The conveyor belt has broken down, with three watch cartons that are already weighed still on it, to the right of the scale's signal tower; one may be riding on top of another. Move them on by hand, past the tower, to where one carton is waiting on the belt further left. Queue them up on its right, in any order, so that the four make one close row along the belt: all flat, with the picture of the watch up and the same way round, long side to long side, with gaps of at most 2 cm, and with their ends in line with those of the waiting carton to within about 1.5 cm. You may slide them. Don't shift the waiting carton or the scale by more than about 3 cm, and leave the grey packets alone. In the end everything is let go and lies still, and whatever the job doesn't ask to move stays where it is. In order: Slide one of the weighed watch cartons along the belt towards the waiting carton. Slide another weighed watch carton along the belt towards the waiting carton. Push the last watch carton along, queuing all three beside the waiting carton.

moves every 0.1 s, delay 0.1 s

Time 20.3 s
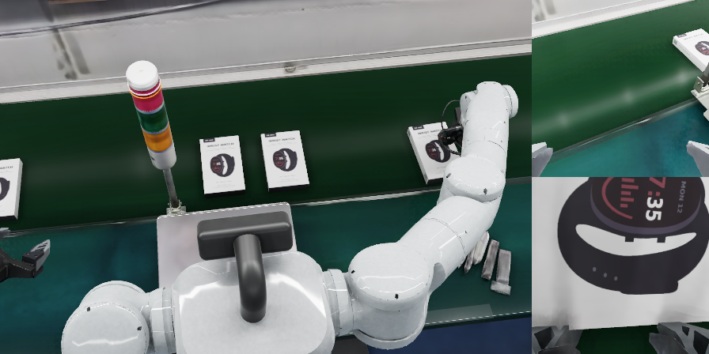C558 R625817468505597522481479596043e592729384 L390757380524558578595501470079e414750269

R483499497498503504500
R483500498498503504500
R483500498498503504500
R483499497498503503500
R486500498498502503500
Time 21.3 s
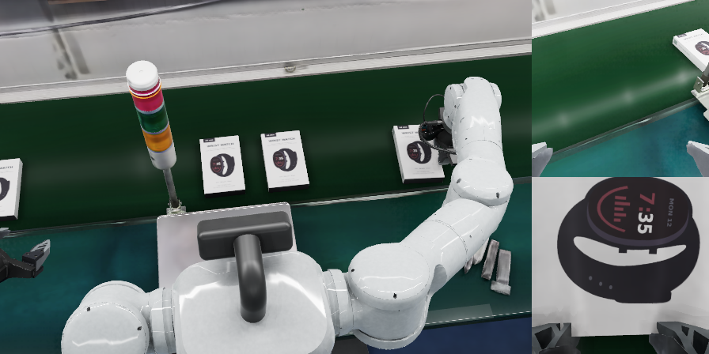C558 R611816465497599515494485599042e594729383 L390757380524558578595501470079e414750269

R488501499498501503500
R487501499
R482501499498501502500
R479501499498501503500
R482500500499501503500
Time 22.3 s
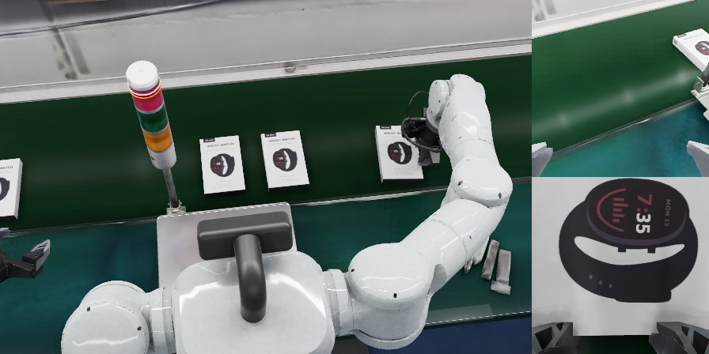C558 R599817464491599511499489599042e593729383 L390757380524558578595501470079e414750269

R483501499
R484500500
R483500500499499502500
R488500500
R488501500
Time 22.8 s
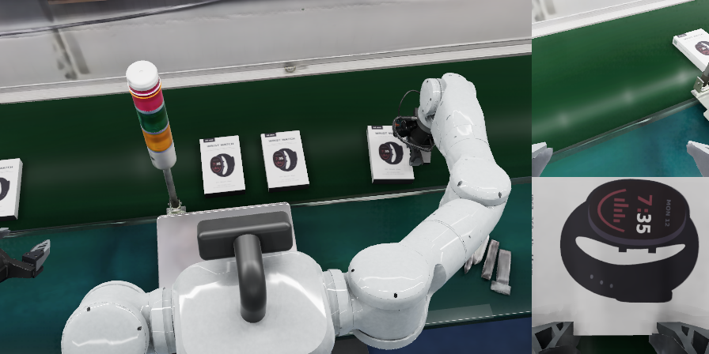C558 R593817464489599509500491600042e593729383 L390757380524558578595501470079e414750269

R488500500
R488500500
R489501500
R491501500499500502500
R490501500
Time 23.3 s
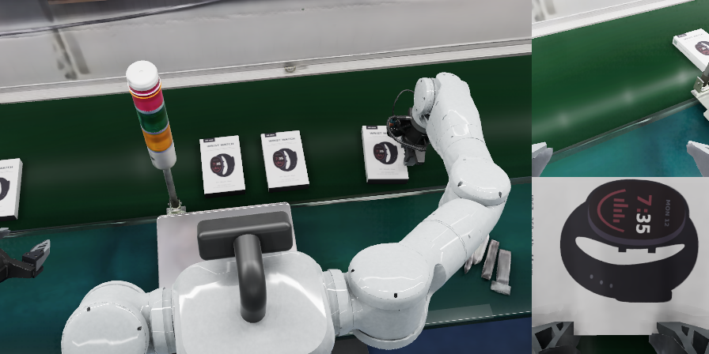C558 R590817464489599509500491600042e593729383 L390757380524558578595501470079e414750269

R491500500
R490500500
R489501500
R489501500
R490501500
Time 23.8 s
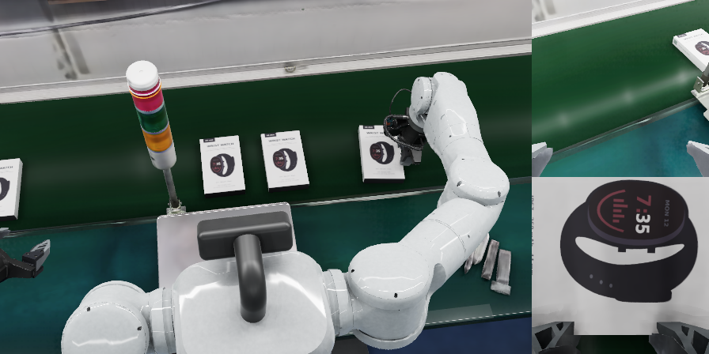C558 R588817464488599508501492600042e592729384 L390757380524558578595501470079e414750269

R490501500
R490501500499499501500
R489500500
R491500500
R493500500
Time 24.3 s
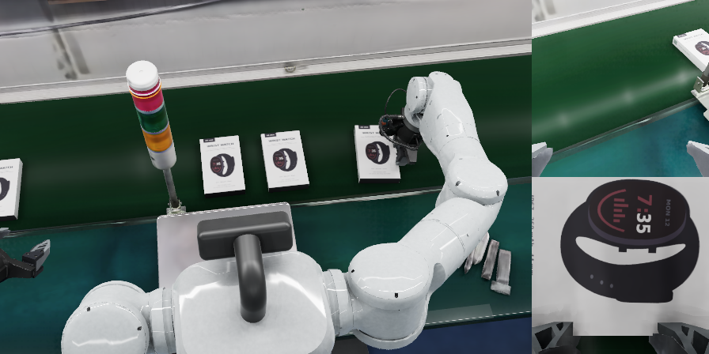C558 R585817464487599508501492600042e592730384 L390757380524558578595501470079e414750269

R495500500
R495500500
R495500500
R496500500
hold
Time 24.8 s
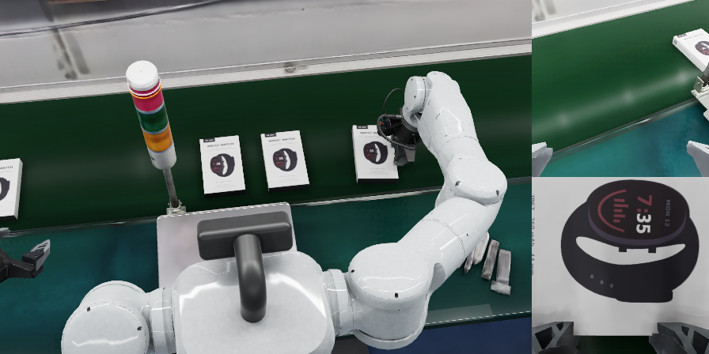C558 R584817464487599508500492600042e592730384 L390757380524558578595501470079e414750269

hold
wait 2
R494500500500498501500
R488500501499496501500
R484500501499496501500
R486500502499496501500
